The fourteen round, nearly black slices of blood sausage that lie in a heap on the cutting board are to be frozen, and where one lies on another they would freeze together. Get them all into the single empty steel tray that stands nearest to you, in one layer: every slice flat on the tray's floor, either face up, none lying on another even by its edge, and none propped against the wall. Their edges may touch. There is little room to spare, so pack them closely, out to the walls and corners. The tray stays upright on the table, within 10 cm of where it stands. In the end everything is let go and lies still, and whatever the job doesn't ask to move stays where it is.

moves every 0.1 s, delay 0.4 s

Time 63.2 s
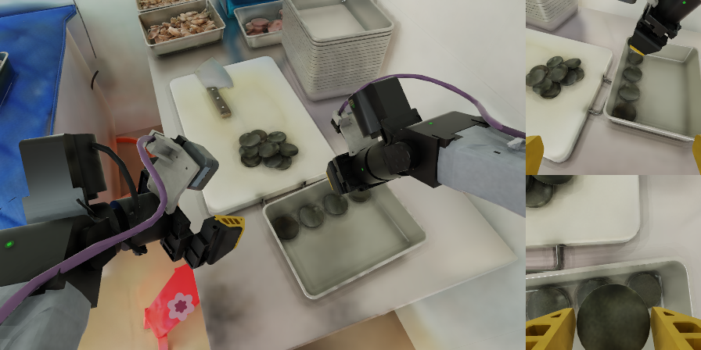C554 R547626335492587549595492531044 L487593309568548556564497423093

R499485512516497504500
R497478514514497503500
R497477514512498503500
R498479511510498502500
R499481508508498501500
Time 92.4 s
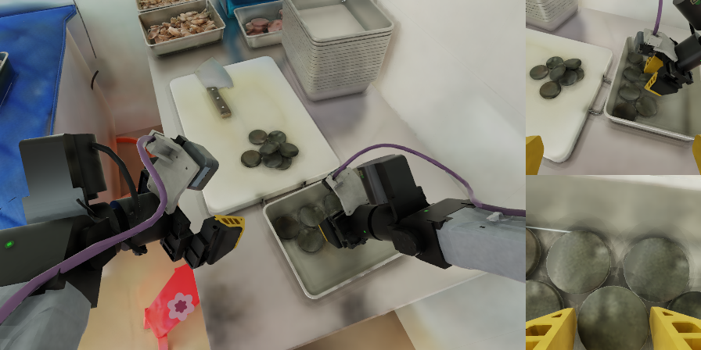C554 R537643326468581549583499556043 L487593309568548556564497423093

R501512495496500498500
R501507496
R500503497
R500502498
R500502498
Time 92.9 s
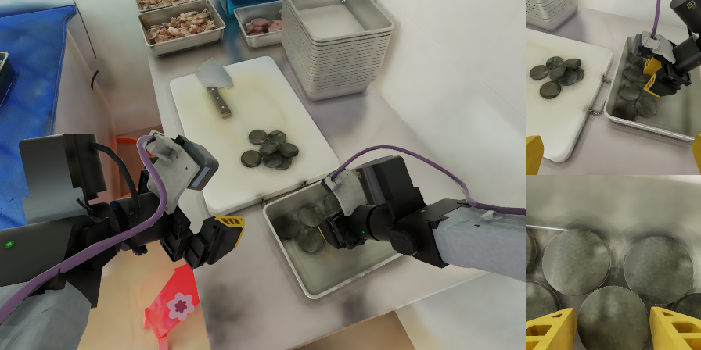C554 R537645325469582547583499556043 L487593309568548556564497423093

R501502498
R501502499
R501501499
hold
hold
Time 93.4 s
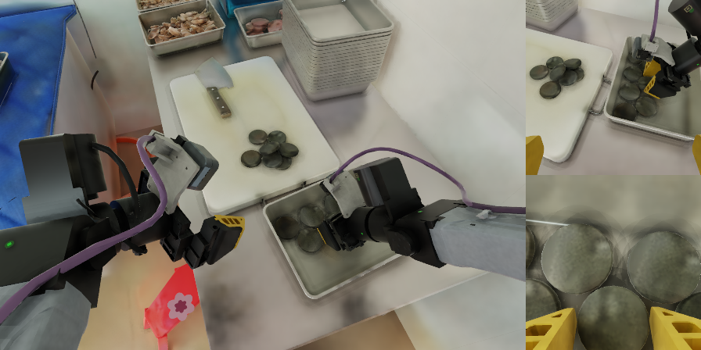C554 R537646325469583546583500556043 L487593309568548556564497423093

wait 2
R501500500500500499500
R501499502501500499500
R501498503
R501498504502501500500
R500498504
R500498504
R501498504502501500514
R500497504
R500491504504500500500
R500485505505500501491
R499470505508500503491
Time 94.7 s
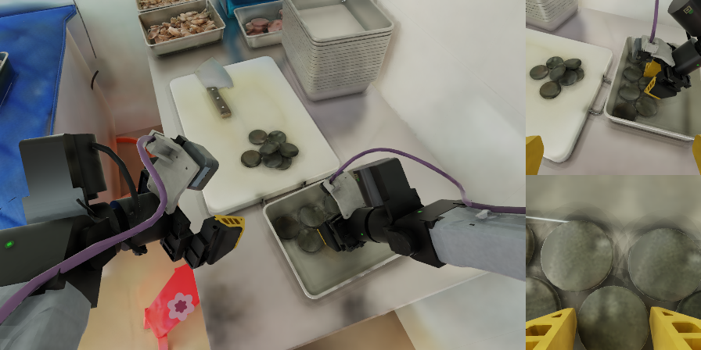C554 R537646325469583546583500556047 L487593309568548556564497423093

R498454506512500505494
R487439518513495505514
R476434529512490503514
R462441542508482500508
R453449547505477498500
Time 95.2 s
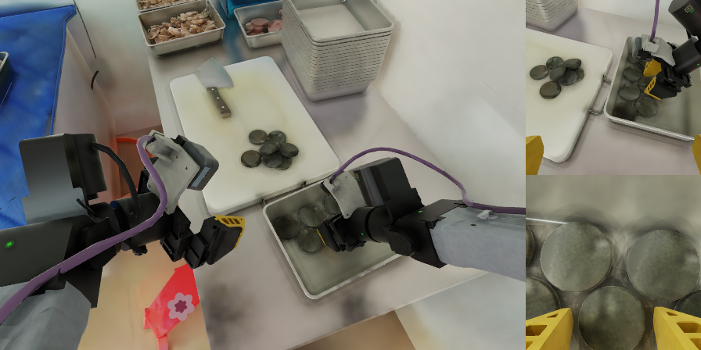C554 R537642325468581549583499556048 L487593309568548556564497423093

R451471542499474496500
R451486534496472494500
R453494527495471494500
R453496525495470496500
R455501520496470497500
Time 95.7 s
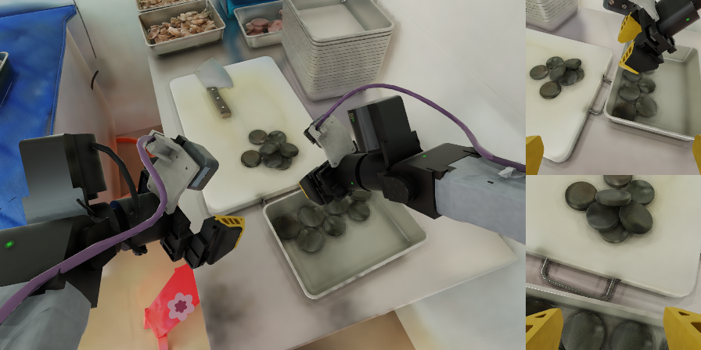C554 R524620345459574554573491568061 L487593309568548556564497423093

R457505517496470498500
R462511509495472498500
R466514504495474499500
R474516496494477500500
R479517493494480500500
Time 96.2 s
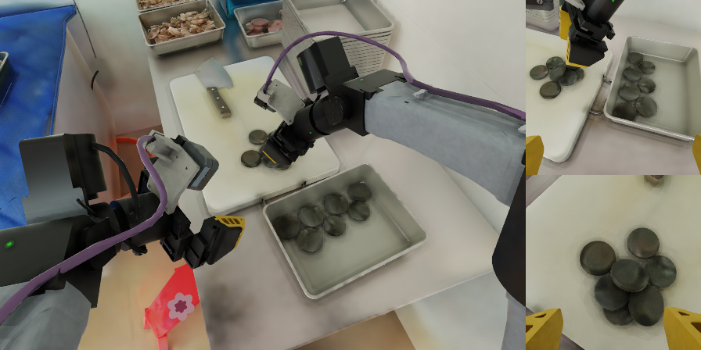C554 R505620361450578538548489587061 L487593309568548556564497423093

R487516490494486501500
R492516489494490501500
R496509489495493501500
R496504492496495502500
R496501494497496502500
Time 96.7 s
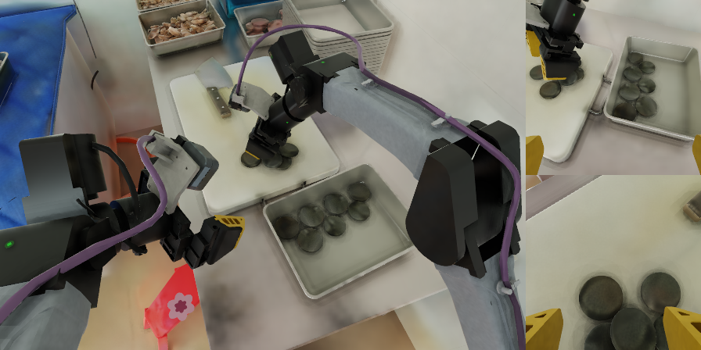C554 R495627365445580523526491596061 L487593309568548556564497423093

R495499495497496503500
R495498495498496503500
R495498496498497503500
R496499496498497502500
R497499498
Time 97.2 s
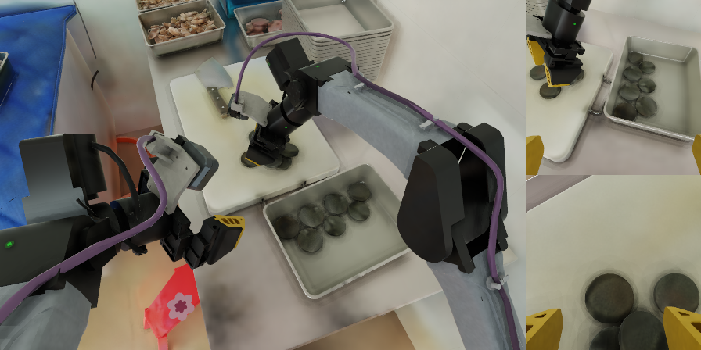C554 R495630364446582519524493597061 L487593309568548556564497423093

R498499498
R500500498
hold
hold
hold
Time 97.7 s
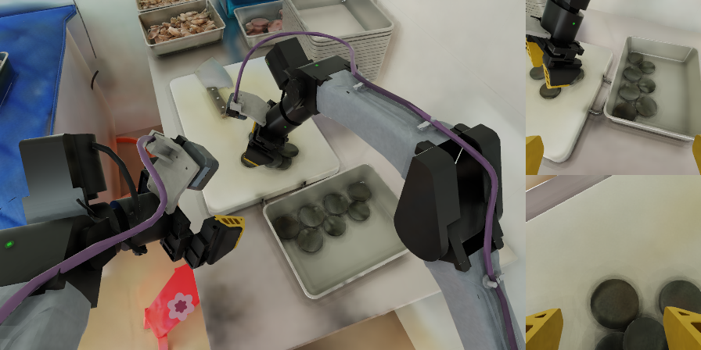C554 R494629363443581516521495598061 L487593309568548556564497423093

R499505502
R497511504500500501500
R496519506
R494525508
R495526508500500501500
R495523507
R496518506500500501500
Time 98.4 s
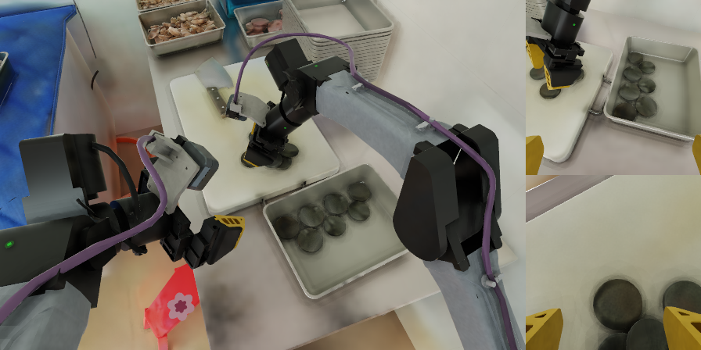C554 R494631362443581514520497598061 L487593309568548556564497423093

R497515505
R498513504
R498509505501501501500
R498508504
R499508503
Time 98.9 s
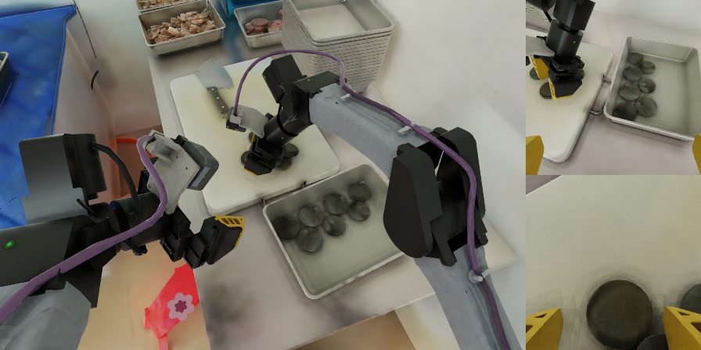C554 R493640363444582511520500598061 L487593309568548556564497423093

R499507503
R499505503
R499505503
R499505503
R500505501
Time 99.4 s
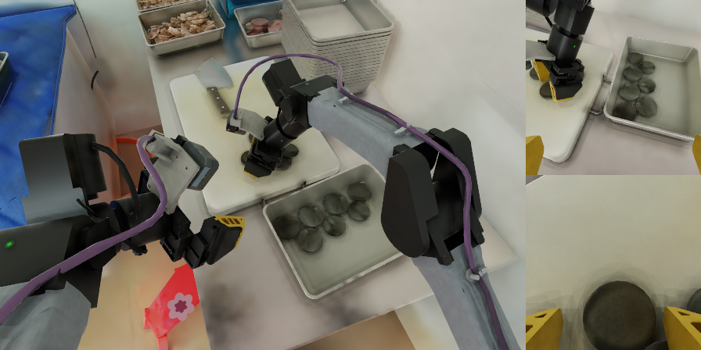C554 R493641363444582512520500598061 L487593309568548556564497423093

R500505500
R501504499
hold
hold
hold
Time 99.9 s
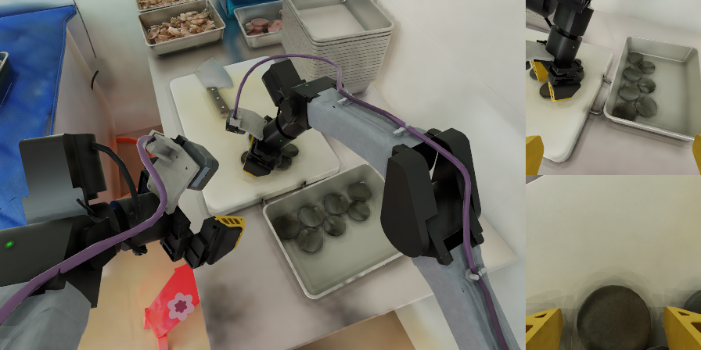C554 R493642364443581513520498598061 L487593309568548556564497423093

hold
R501500500500500499480
R501500500500500499480
R500492501501500500489
R500483502503500501495
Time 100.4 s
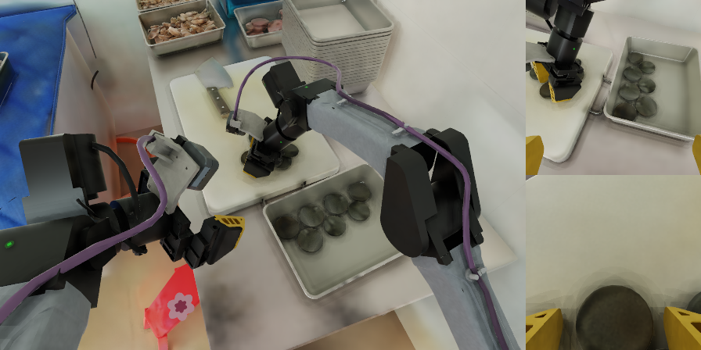C554 R493642364443581513520499598057 L487593309568548556564497423093

R500462502507499503495
R500441502510498504495
R512433479511486500505
R525426456512474496500
R536433432509463494500
R540445419506456494500
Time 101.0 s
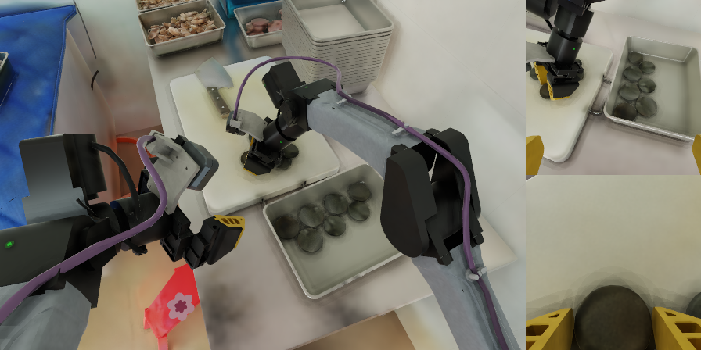C554 R493642364443581513520499598046 L487593309568548556564497423093

R542462411501453495500
R544475407497452496500
R546478405495453500500
R546475405495455504500
R539478417498463508500
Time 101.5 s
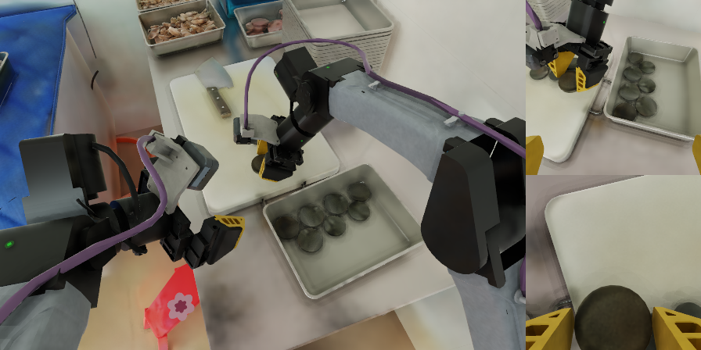C554 R502628342447585497482492598046 L487593309568548556564497423093

R532484431502470511500
R521493453505481511500
R513500471508488510500
R504498489510494509500
R501494496510496508500
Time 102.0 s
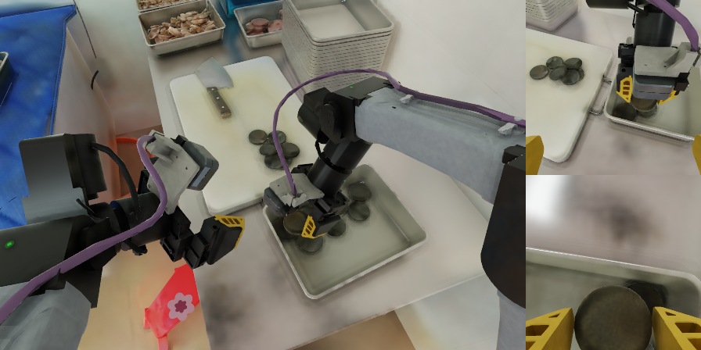C554 R517630310458584465438501578046 L487593309568548556564497423093

R499486501508498507500
R499482501506498506500
R499481500505498506500
R500480498504498505500
R500480497503499505500
